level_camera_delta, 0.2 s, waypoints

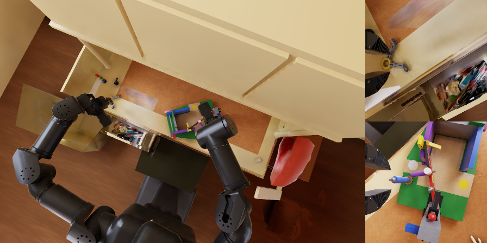R 147 937 56, 0 100 0, 89 0 45, 33. L -431 1035 223, 0 97 23, -84 12 -53, 28. Camera 1126, 0 99 12, 100 0 0

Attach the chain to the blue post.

R500500500500500500501 L496506501501504501499
